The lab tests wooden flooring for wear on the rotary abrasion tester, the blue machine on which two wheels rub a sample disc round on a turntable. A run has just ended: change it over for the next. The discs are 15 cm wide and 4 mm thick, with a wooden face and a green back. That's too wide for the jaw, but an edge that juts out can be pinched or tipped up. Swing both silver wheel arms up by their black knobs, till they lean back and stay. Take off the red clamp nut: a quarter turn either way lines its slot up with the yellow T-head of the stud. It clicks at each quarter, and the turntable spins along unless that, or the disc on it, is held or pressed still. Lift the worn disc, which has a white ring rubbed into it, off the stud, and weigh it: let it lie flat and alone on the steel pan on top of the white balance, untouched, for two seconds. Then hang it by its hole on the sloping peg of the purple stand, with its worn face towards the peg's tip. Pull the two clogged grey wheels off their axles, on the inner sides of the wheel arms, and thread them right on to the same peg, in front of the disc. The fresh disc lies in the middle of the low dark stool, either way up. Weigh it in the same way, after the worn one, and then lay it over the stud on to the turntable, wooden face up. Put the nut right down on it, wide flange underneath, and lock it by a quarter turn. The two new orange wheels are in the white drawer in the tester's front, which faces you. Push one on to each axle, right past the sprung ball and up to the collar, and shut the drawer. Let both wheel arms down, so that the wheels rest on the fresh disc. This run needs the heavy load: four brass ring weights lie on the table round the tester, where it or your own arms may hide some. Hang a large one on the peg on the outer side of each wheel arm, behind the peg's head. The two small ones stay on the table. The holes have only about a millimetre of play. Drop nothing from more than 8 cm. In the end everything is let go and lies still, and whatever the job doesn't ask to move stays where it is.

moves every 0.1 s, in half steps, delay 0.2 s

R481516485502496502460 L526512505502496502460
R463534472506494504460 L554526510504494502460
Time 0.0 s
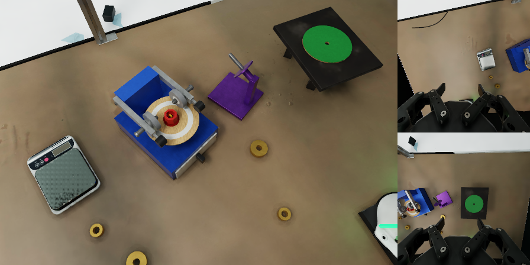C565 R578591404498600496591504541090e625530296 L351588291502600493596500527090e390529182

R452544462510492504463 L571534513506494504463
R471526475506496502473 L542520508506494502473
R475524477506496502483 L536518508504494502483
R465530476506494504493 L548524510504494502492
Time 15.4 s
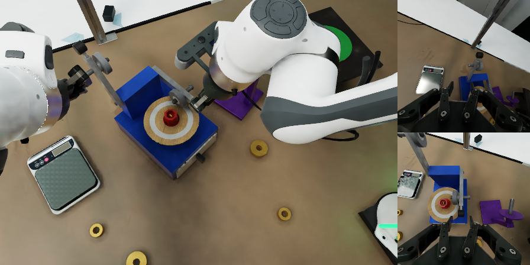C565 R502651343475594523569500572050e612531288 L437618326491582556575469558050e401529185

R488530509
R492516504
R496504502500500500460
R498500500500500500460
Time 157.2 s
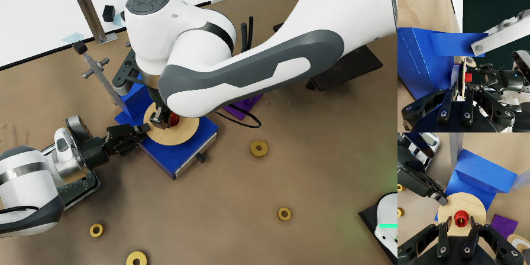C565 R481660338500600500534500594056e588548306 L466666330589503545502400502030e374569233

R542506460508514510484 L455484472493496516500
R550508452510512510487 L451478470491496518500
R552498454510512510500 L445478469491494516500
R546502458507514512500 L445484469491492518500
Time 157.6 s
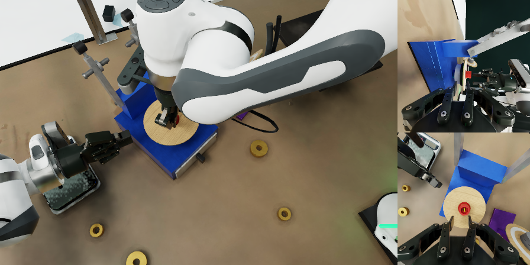C565 R486655332496600504540498592041e595542300 L454663325588510546509400504030e372560226

R550508454507514512500 L445478469491492520500
R548508452509514512500 L445474467489492522500
R544508458509516512500 L445476467489492522500
R544514462509514512500 L447478468489492520500
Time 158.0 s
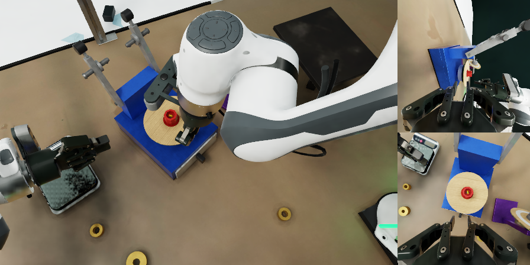C565 R496656323489599510549496587040e605534290 L442659319583524550522403511030e375547215

R527540477507514514500 L445478467489494518500
R506562492507514514500 L443480467489494520500
R498576500507512514500 L443478469491492520500
R498572502507512514500 L447476468491492520500
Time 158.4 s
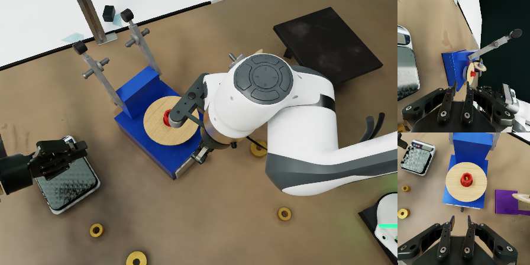C565 R504660316482597518559496580040e610531284 L430654313575540552535408520030e383537202

R500564496507514514500 L447478468489494520500
R500562496505512512500 L447480472489494520500
R496540498504506508500 L467488482493496512500
R494512502 L477492485496496510500
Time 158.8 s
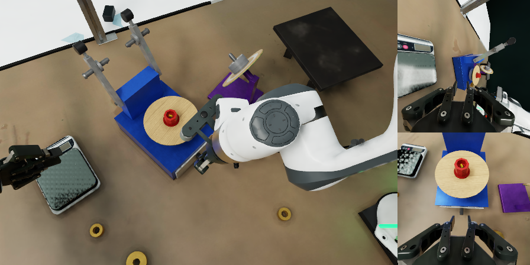C565 R504675316475594524567499574040e603534290 L418650307565554554546416528030e391531190

R496496498 L475492487494496510500
R500500496 L471486485494496510500
L481490487496498508500
L482496489498498506500
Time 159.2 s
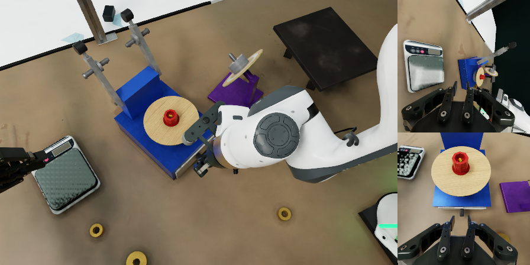C565 R504678316473593526569500573040e600536291 L412647304559560553551421533030e395529183

L484496493498498506500
L486494491
L486496491496498504500
L486494491496498504500
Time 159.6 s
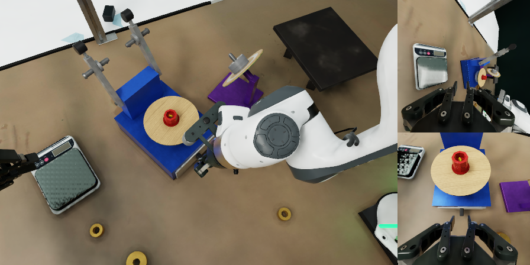C565 R504678316473593526569500573040e600536291 L409646302556563553554423535030e397528180

L488494493498498506500
L494496496
hold
hold
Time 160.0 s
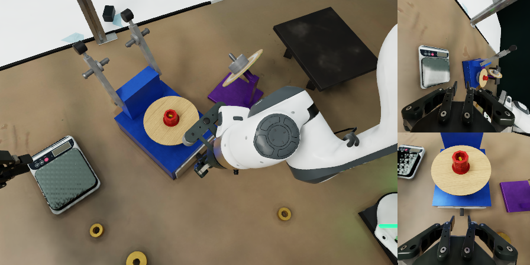C565 R504679316473593526569500573040e599536291 L407645301554566553555425536030e399528178

hold
R494520508
R485542513
R479558517
R477554517
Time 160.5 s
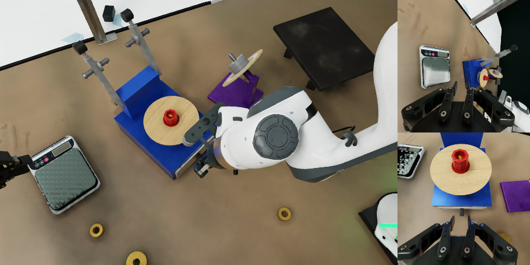C565 R503681317473593526569500573040e598538293 L407645301553566553556425537030e399528177

R485532511
R492516508
R498504504500500500460
R498500502500500500460
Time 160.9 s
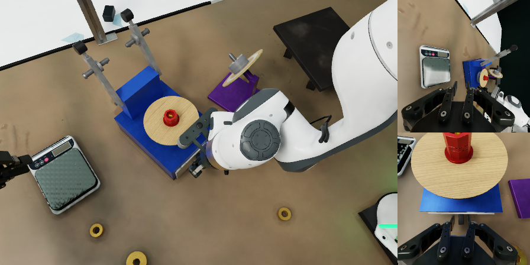C565 R500691319473593526569500573040e589544297 L407645301553566553556426537030e399528177

R498500500500500500463
R498500502500500500473
R498500502500500500483
R498500500500500500485
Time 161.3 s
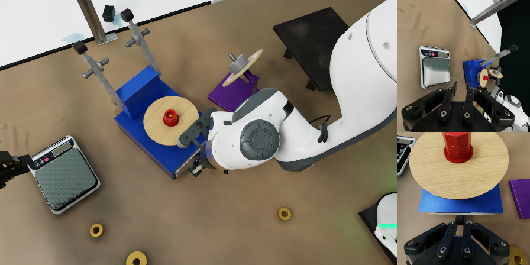C565 R500691320473593526569500573016e589544297 L407645301553566553556426537030e399528177

R498500500500500500485
R498500500500500500485
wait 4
R506500492
R517500485
R538500464
R552500450
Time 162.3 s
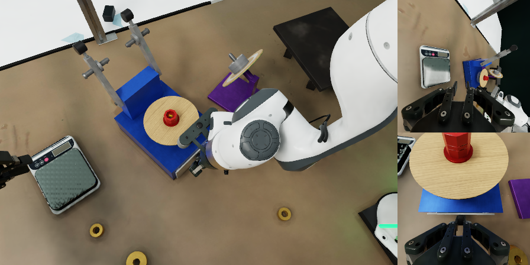C565 R501691319473593526569500573016e589544297 L407645301553566553556426537030e399528177

R536500466
R534500468
R540500462
R538500464
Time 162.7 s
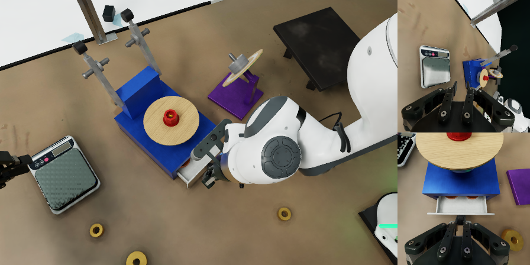C565 R508691312473593526569500573016e592541293 L407645301553566553556426537030e399528177

R536500464
R532500467
R536500466
R531500469
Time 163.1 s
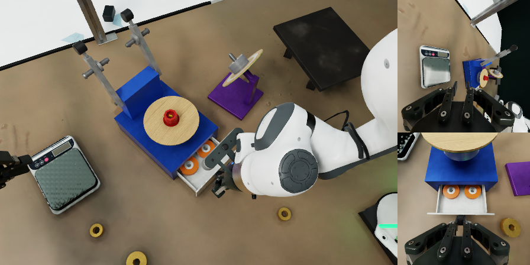C565 R515691305473593525569500573016e595539290 L407645301553566553556426537030e399528177

R523500477
R525500475
R521500479
R515500485
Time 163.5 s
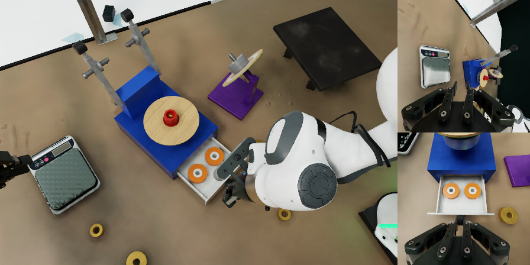C565 R521691300473593525569500573016e597537288 L407645301553566553556426537030e399528177

R511500488
R513500489
R513500487
R513500487
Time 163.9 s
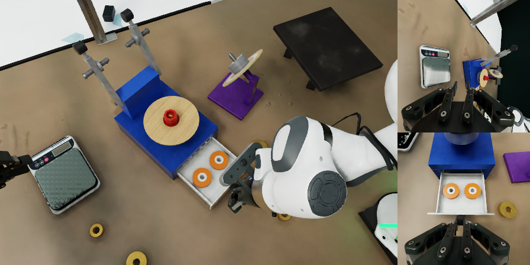C565 R524691297473593525569500573016e599536287 L407645301553566553556426537030e399528177

R513500487
R508500490
R504500494
hold
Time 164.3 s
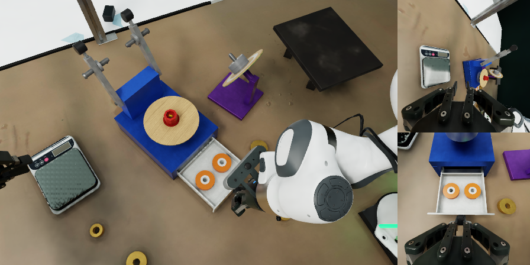C565 R526691295473593525569500573016e600535286 L407645301553566553556426537030e399528177

hold
R500500498502500500524
R500500498502500500524
R500500498500500500524
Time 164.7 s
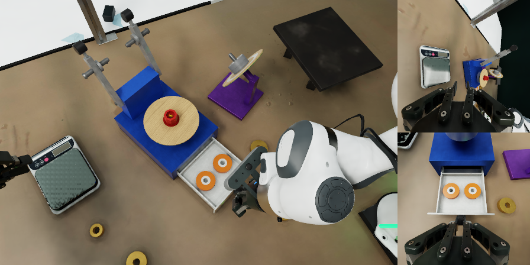C565 R526691295473593525569500573016e600535286 L407645301553566553556426537030e399528177

R500498502500500500516
R502498504500500500507
R500498500
hold
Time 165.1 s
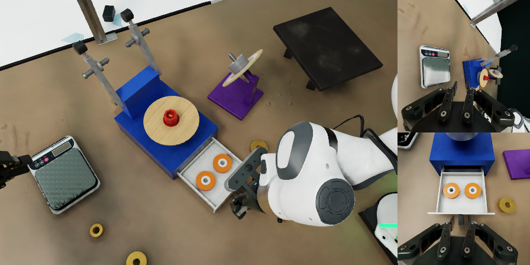C565 R526691295473593526569500573040e601535285 L407645301553566553556426537030e399528177

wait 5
R502462500
R502424498
R504420500498508494526
R508452500497514486526
R500488502493520476524
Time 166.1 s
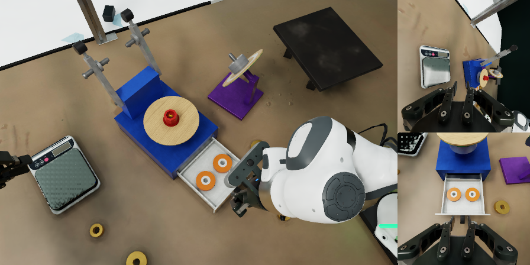C565 R526681295473593526569500572041e608531282 L407645301553566553556426537030e399528177

R492494506491524474514
R494498506491526472505
R492502504491526472500
R490502506493526474500
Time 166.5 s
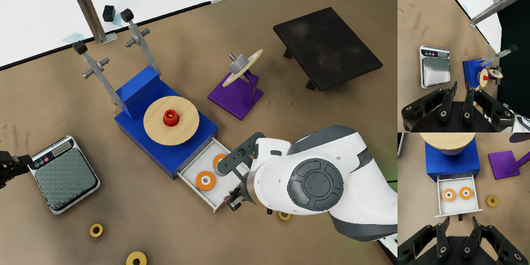C565 R527677296491597524579492560066e613530278 L407645301553566553556426537030e399528177

R490498506493526474500
R490498508497528476500
R488500509499530478500
R485500511503532480500
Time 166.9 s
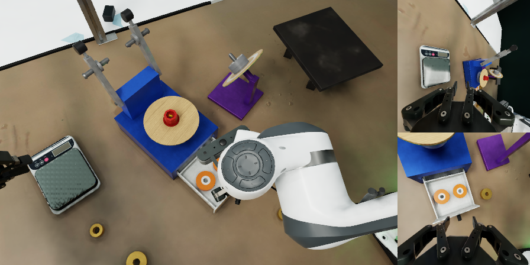C565 R526677297514597519587479544066e605532280 L407645301553566553556426537030e399528177

R487500511505532482500
R485498513509532484500
R485500511511532484500
R485498511515532487500
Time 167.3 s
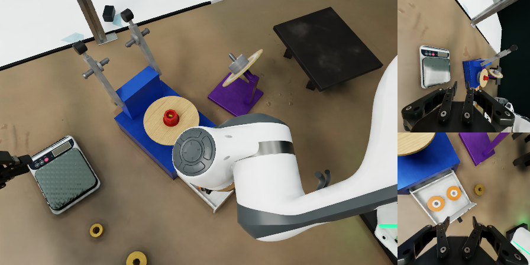C565 R524676300532594515591466522066e596537283 L407645301553566553556426537030e399528177

R483498515517532489500
R485498517518532491500
R485500517520530493500
R485500517522528495500
